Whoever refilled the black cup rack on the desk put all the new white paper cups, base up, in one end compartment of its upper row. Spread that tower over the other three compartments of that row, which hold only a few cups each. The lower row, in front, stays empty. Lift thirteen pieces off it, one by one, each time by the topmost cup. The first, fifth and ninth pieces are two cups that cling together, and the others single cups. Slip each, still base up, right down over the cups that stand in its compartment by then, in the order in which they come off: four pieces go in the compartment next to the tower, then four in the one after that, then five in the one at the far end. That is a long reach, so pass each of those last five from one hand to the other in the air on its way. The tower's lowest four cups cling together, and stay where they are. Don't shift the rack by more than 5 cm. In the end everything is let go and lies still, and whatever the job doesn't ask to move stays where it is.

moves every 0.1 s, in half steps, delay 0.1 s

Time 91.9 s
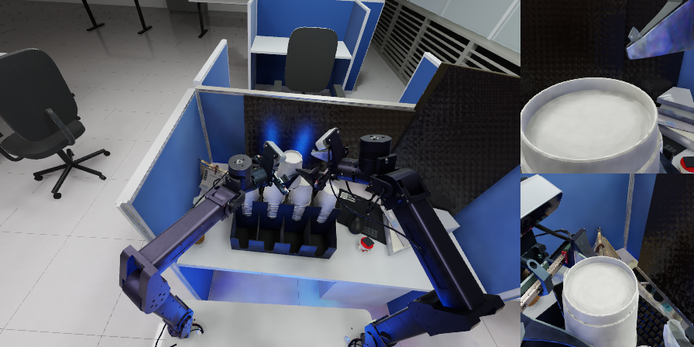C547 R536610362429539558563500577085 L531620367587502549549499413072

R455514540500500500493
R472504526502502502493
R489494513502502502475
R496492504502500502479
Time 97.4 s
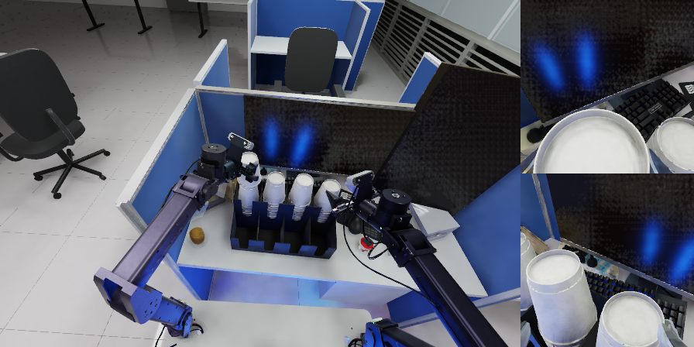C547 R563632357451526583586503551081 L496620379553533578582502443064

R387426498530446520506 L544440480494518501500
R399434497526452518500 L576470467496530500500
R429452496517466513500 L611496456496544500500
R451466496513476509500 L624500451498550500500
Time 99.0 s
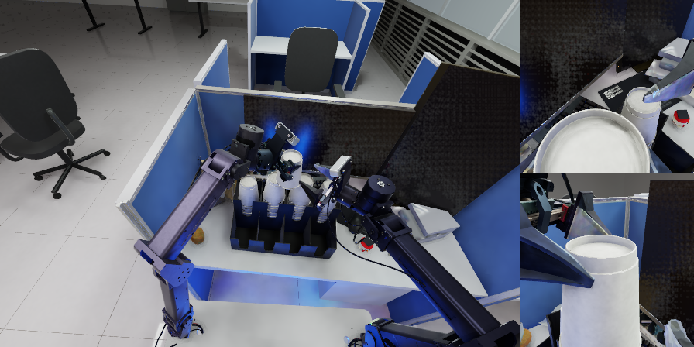C547 R542618357423503564564501577086 L530613367581536546549500413064

L500494498
L500496498
hold
hold
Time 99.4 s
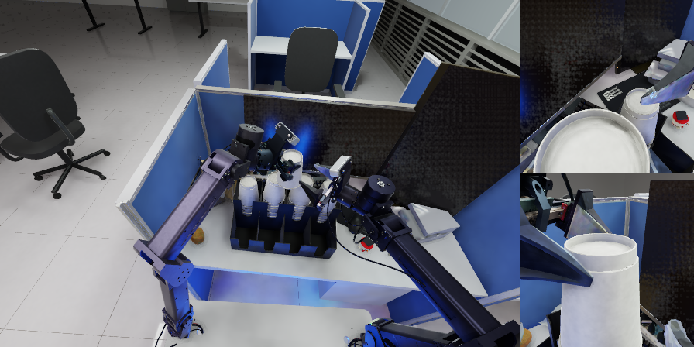C547 R542618357423503564564501577086 L530612367581535546549500413064

hold
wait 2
R485502515
R468502529498500498500
R452502546
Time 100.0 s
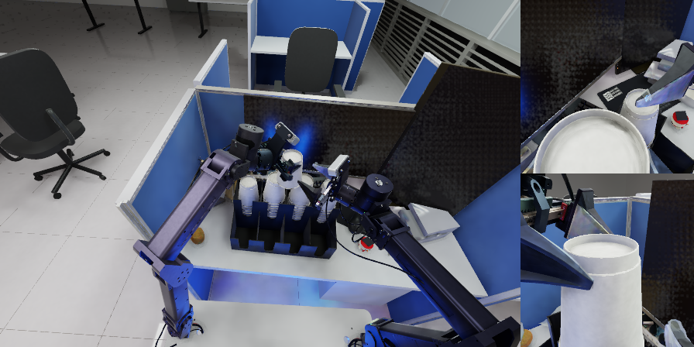C547 R538619360422504562562501578086 L530612367581535546549500413064

R444502555
R458504544
R474498528
R491490515504504500479
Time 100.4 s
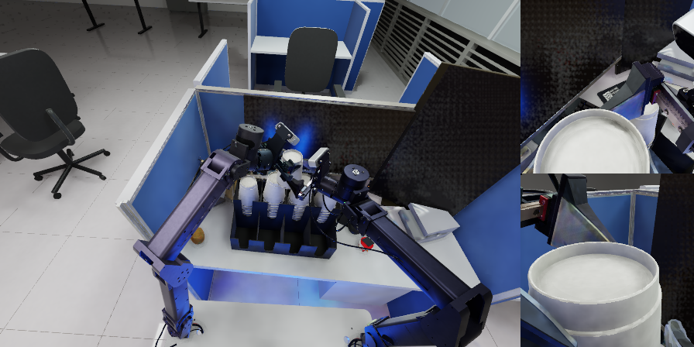C547 R529620367422506563563502578086 L530612367581536546549500413064

R499490506504502500479
R502496504502502500488
R500496500502500500493
R500498500502500500493
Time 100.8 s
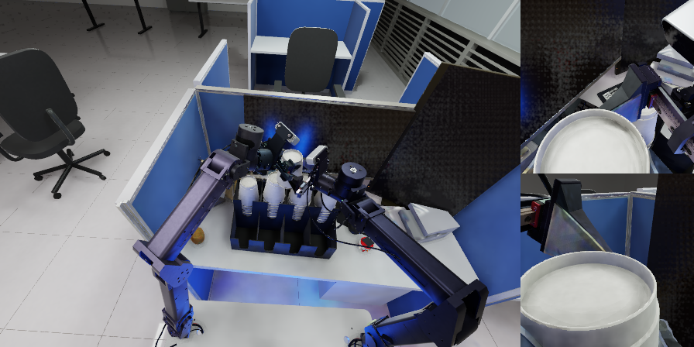C547 R529620368423506564564501577072 L530612367582535546549500413064

R500496500502500500493
L498500500500500502517
L498500500500500502517
L481502490498500502512
L464504481
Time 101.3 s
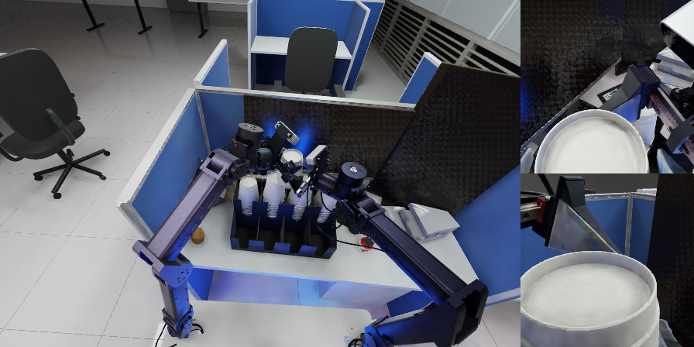C547 R529619368423506564564501577072 L530612366581536546549500413080

R518498500500506502490 L423514468500494500500
R534498503500512502490 L392524461502488498500
R575498508500528502504 L388554483504476498500
R607496513502542502500 L400580505504468498500
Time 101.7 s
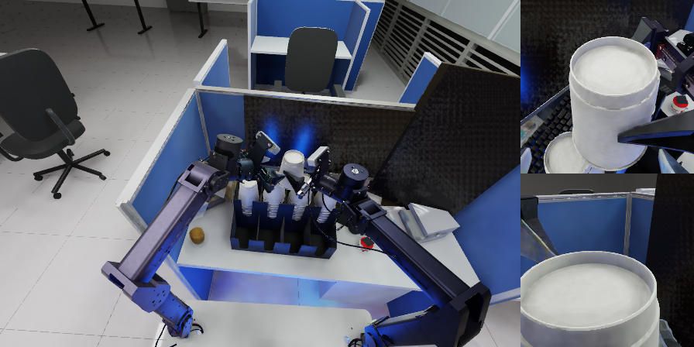C547 R534619368426505567567500574072 L511619359578536551556499417080

R630496515500552502500 L406600522504460500505
R634498515500554502500 L404598526504456498505
R628504513498550502500 L414580525506460497505
R619512512498546502500 L422568523506466497500
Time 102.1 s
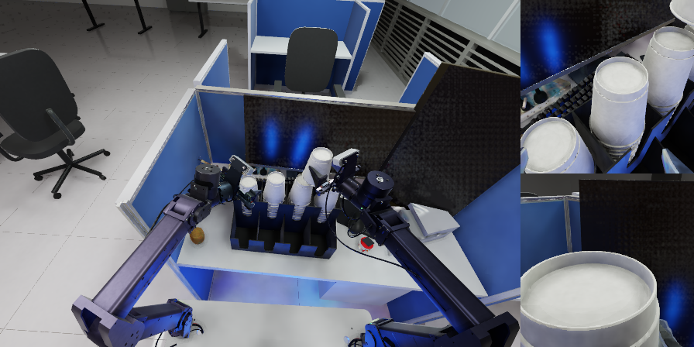C547 R558618370452503587587499548072 L494640362562538569574500433086

R587534509496534502500 L445544519506476497500
R557552505498524502500 L463524513504484498500
R526548504498512502500 L485506509504492498500
R512532503500506502500 L492498505
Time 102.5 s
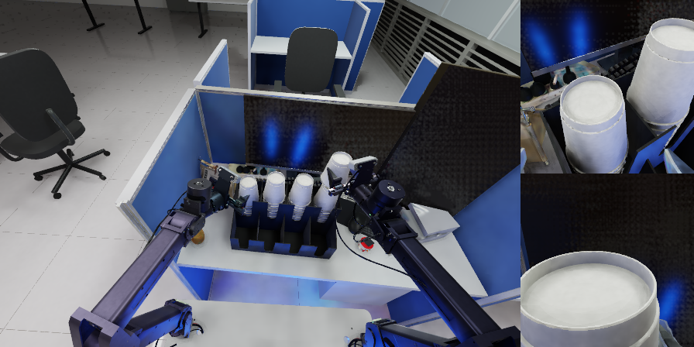C547 R571626371467505594594500533072 L486647364555536576581500441087

R506510501 L496496504
R506504499 L496496504
R506502499 L496498504
R506504499 L496498504
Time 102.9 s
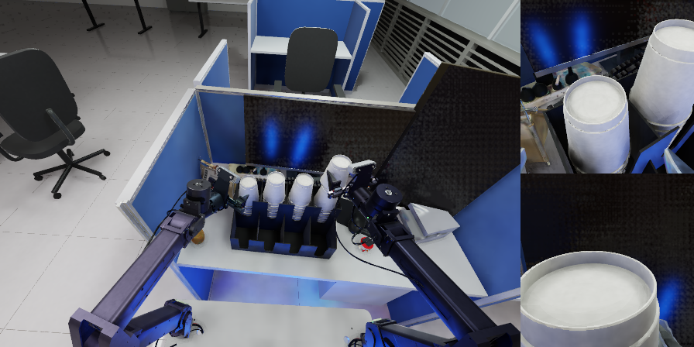C547 R571627371467504594594499533072 L486647364555535576581500442087

R506502501 L496498502
R506500501
R504500500
hold
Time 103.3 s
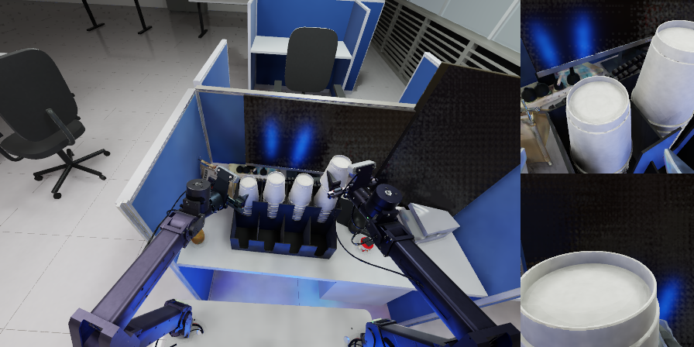C547 R571627371467504594594500533072 L486647364554535576582500442087

hold
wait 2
R500514500 L505502508
R500528500 L511506515
R502552502 L523514532
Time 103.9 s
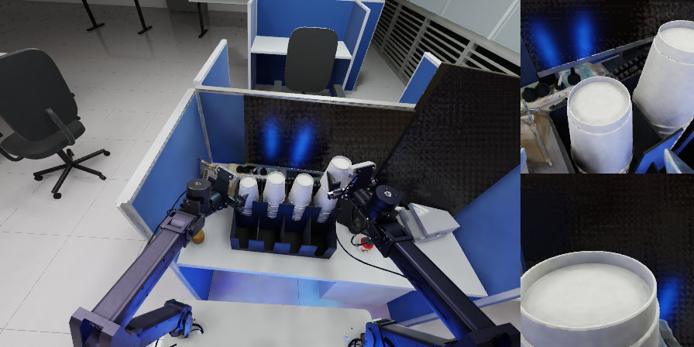C547 R571630371467505594594500533072 L486647366553536577582500443087

R502564502498500502500 L532520543
R500574502 L534520549500500500496
R500572502 L534518547
R498564502 L529512538502500500494
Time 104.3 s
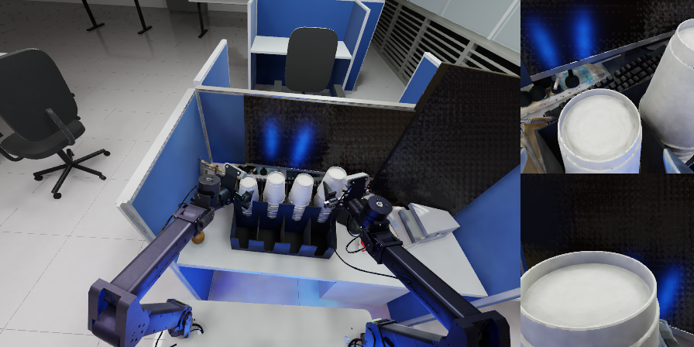C547 R571644371468506594595502532072 L492652374553537576582500443084

R498556502 L525510530
R498536502 L516504521
R498524502 L511502513
R498510502502500500514 L506498505502500498478
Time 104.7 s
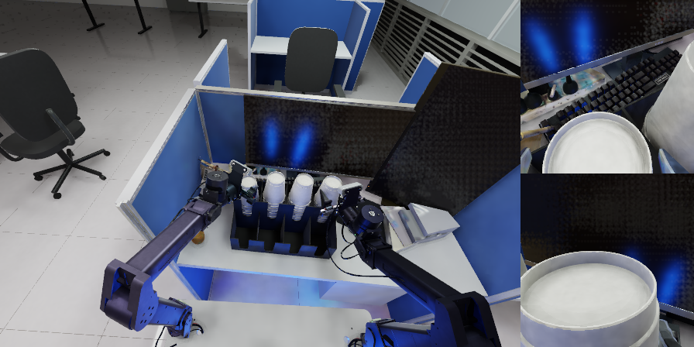C547 R571653371468505594595501532072 L495654379553536576582500443080

R500506502500500500514 L504498502502500498478
R507492483500500500510 L504484498500500500487
R511482467 L504472496
R513458437498496498500 L503436494
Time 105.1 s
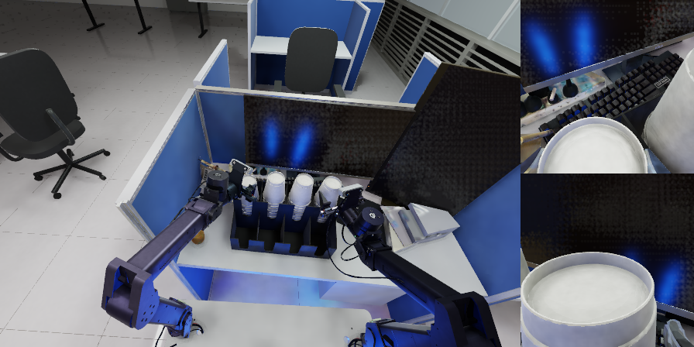C547 R573650368468503595595501532086 L496651379553536577582500443062

R509446417496492498500 L501408490
R464436437496474498500 L501382490500500500506
R423436466494458499500 L499374492
R389432487494446499500 L503384494
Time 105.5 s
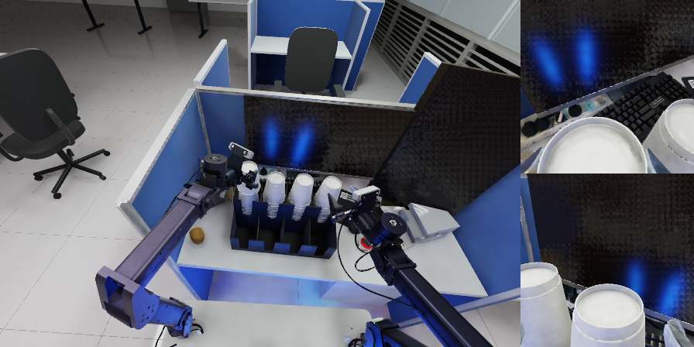C547 R569636357458502591591501542086 L496627379553532578582501443062

R377426494496442498500 L505400492492504503500
R385436496498446496500 L538438481490516505500
R399444495498452496500 L568468470492528505500
R427464496496466498500 L609502457492544505500
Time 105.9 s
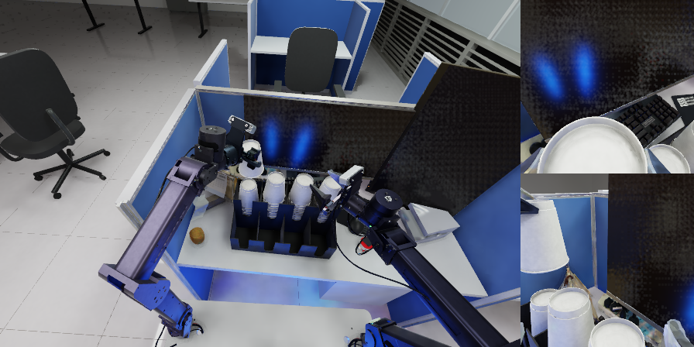C547 R548621358430502572572501570086 L502610377559533574578500438062

R451480496498476498500 L626512451496552504500
R476496498498488498500 L622512451498550504500
R490500497498492498500 L605510457498544502500
R494504497 L570506468500530502500
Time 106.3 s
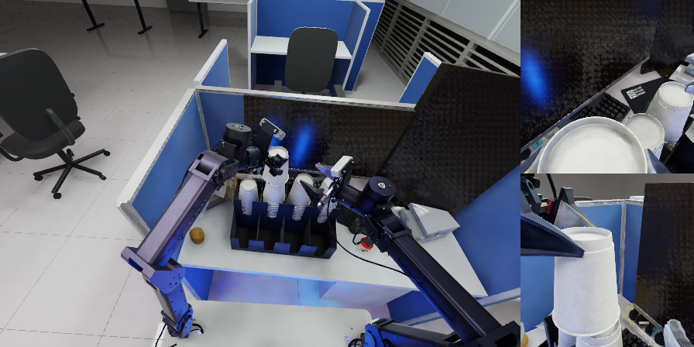C547 R542618358424502565565501576086 L524611370577535553557500418062

R496504496 L546506476500522502500
R496504498 L523502486500512502500
R496504500 L509502491500506502500
R498504500 L503504494
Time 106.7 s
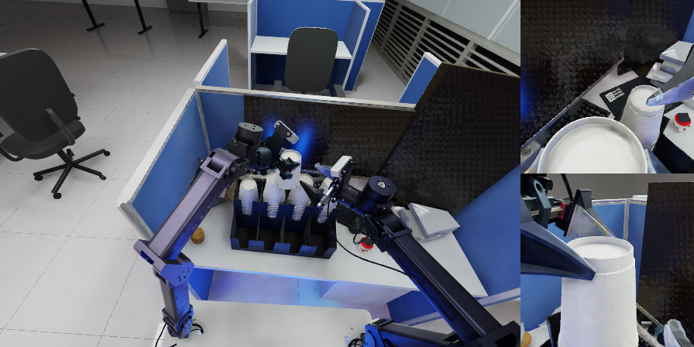C547 R542618357423503564564501577086 L530612368581535547550500413062

L503504494
L503504494
L503504494
L502504496
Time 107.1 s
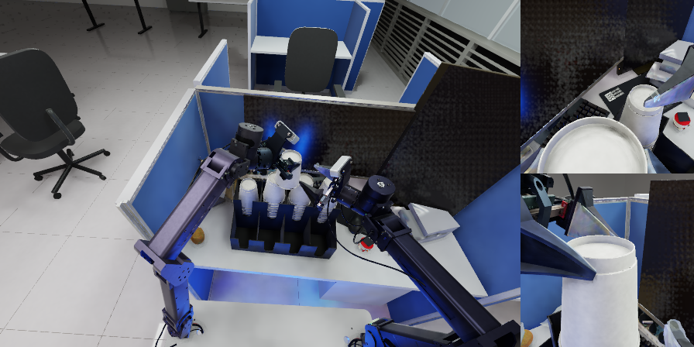C547 R542618357423503564564501577086 L530612367581536547550501413062

L502502496
hold
hold
hold
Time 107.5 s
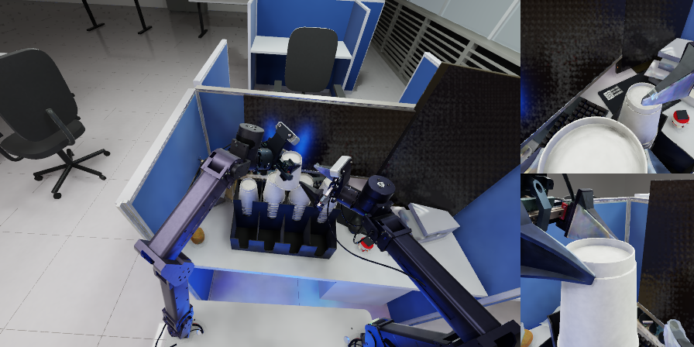C547 R542618357423503564564501577086 L530612367581536546549500413062

hold
R483502515
R466504529498502500500
R448506547
R440504555
R454502544
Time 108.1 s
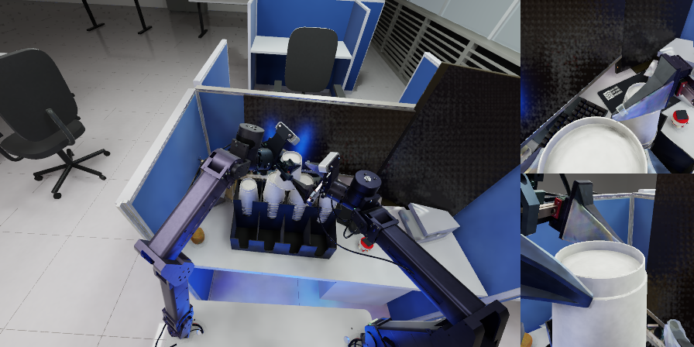C547 R532621365422505563563502578086 L530612367581536546549500413062

R470498529
R487490513502502504479
R495490506502502504479
R500492504502502502489
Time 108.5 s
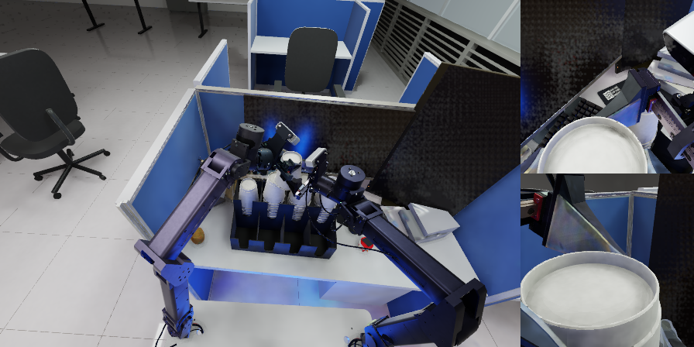C547 R529621368423505563563502577072 L530612367581536546549500413062

R500492502502502502493
R500494502500502502494
R500494502500502502494
R500494502500500502504 L498500500500500500519
R500494502 L498500500498500500519
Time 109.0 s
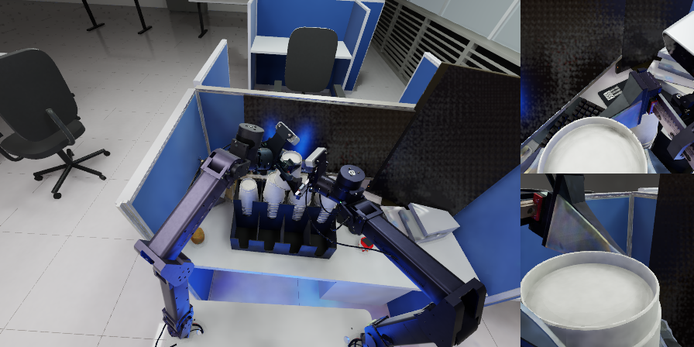C547 R528621368423504563563502577072 L530612367581536546549501413068

L479500490498500500512
L462500481
R522502502500508500500 L422500460
R543502504500516500500 L393496445
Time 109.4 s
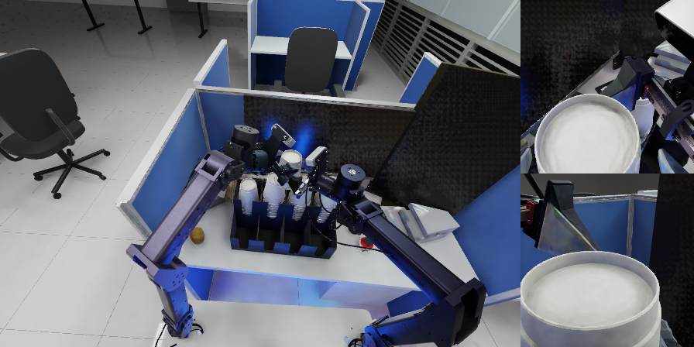C547 R529621368423504564564502577072 L523613362581538545549499413080

R587498507500532500500 L389492441504500498506
R625496509502546500500 L403496444504502498506
R646498512500554498500 L435506463500502500505
R646502512498556498500 L458508477
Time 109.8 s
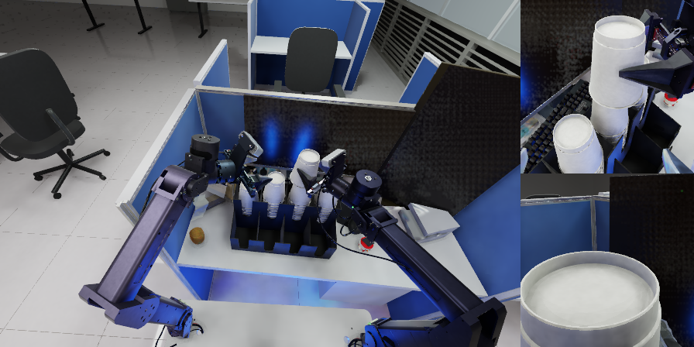C547 R550619370442503582582502558072 L503610352582534546549500413086

R625510509498548498500 L483508491
R607514509498540498500 L494508499
R563524505498524498500 L500506502
R528530502498512498500 L498506502
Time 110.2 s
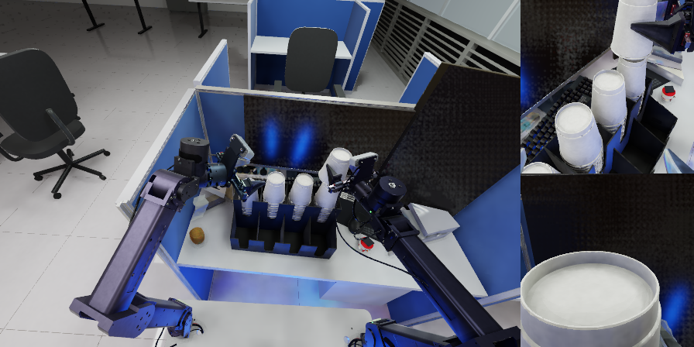C547 R571621371467504594595501533072 L501611350582534546549500413087

R506522499 L498506502
R502508498 L500506504
R502498498 L500504502
hold
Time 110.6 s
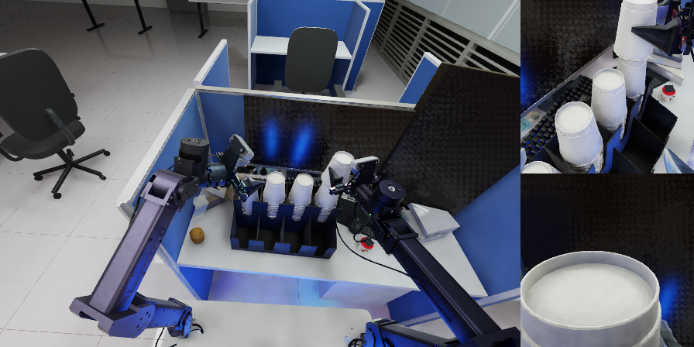C547 R572623371468504595595502532072 L501611351582535546549500413087

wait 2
R502516500
R500530500
R500552500
R500564500500500496500
